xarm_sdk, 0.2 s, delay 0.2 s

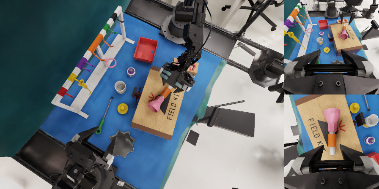R -121 -61 159, 7 44 -90, 99 -15 1, 53. L 2 254 276, 1 -87 -50, -100 -2 0, 68. Camera -118 201 891, 12 -22 -97, -87 -49 0
right.set_servo_cartesian([-120.9, -61.0, 159.1, 179.6, -26.3, 81.8])
right.set_gripper_position(659)
left.set_servo_cartesian([2.2, 254.0, 276.3, 179.5, -60.0, -88.6])
left.set_gripper_position(849)

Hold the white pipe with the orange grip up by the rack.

right.set_servo_cartesian([-117.2, -49.7, 136.4, 179.5, -26.6, 81.6])
right.set_gripper_position(671)
left.set_servo_cartesian([2.2, 254.1, 276.1, 179.6, -59.9, -88.6])
